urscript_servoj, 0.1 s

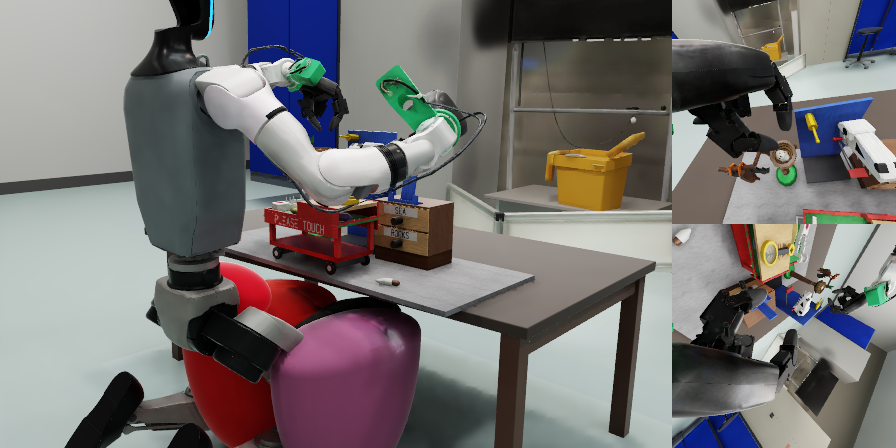R joints -21 -43 -6 18 21 -21 33, 323 -176 290, 12 90 -41, 68 22 70, 60, tips -1 50 135, -3 119 128, -42 41 60. L joints -81 41 -54 62 3 -12 -35, 432 151 272, -6 -15 -99, -87 49 -2, 19, tips 5 -73 128, 2 -100 124, -42 -40 59. Camera -521 -933 352, 66 72 -20, 74 -67 0
servoj([-0.3749, -0.7482, -0.1090, 0.3156, 0.3582, -0.3728, 0.5745]) # right
rq_move(93) # right
set_thumb([-0.001, 0.050, 0.135]) # right
set_index([-0.003, 0.119, 0.128]) # right
set_middle([-0.042, 0.041, 0.060]) # right
servoj([-1.4166, 0.7232, -0.9421, 1.0889, 0.0474, -0.2138, -0.6123]) # left
rq_move(203) # left
set_thumb([0.005, -0.073, 0.128]) # left
set_index([0.002, -0.100, 0.124]) # left
set_middle([-0.042, -0.040, 0.059]) # left

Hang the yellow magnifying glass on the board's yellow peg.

rq_move(78) # right
set_thumb([-0.001, 0.051, 0.135]) # right
servoj([-1.4569, 0.6954, -0.9361, 1.1866, 0.0555, -0.2594, -0.6350]) # left
rq_move(183) # left
set_index([0.002, -0.099, 0.124]) # left
